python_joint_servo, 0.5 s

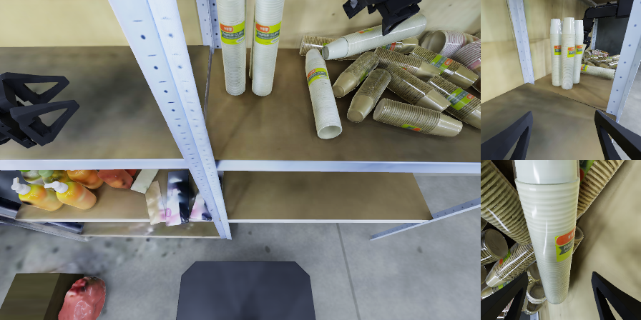R joints -92 22 98 -38 6 73 7, 773 -316 123, 33 -26 -91, 91 33 24, 68. L joints -2 -61 0 91 58 -54 4, 497 326 144, 57 -82 1, -82 -57 0, 68. Torso joints 12. Base. Camera 217 23 406, 49 0 -87, 0 -100 0
right.servo_j([-1.607, 0.380, 1.706, -0.660, 0.113, 1.269, 0.126])
right.gripper.move(0.068)
left.servo_j([-0.029, -1.058, -0.006, 1.582, 1.009, -0.948, 0.065])
left.gripper.move(0.068)
torso.move(0.012)
base.move(0.000, 0.000, 0.000)

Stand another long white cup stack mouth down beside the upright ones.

right.servo_j([-1.548, 0.320, 1.775, -0.535, 0.183, 1.186, 0.004])
right.gripper.move(0.069)
